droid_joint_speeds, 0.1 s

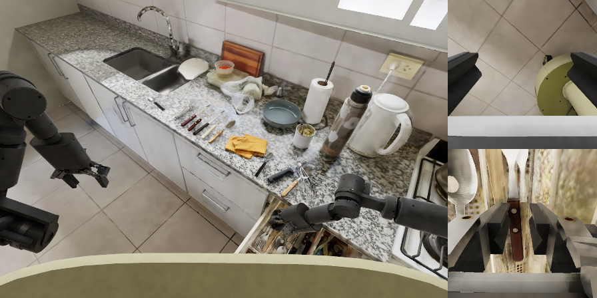R joints -44 59 8 -89 47 51 -78, 448 -196 -116, 26 31 -91, 57 72 41, 20. L joints -126 -80 112 -110 -34 138 -40, 466 411 124, -2 -1 -100, 2 -100 1, 78. Torso joints 155. Base. Camera 117 -1 688, 66 1 -75, 1 -100 0

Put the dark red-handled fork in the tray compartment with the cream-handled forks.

[0.00, 0.00, 0.00, 0.00, 0.00, 0.00, 0.00, 0.64, 0.00, 0.00, 0.00, 0.00, 0.00, 0.00, 0.00, 0.00, 0.000, 0.000, 0.000, 0.00]
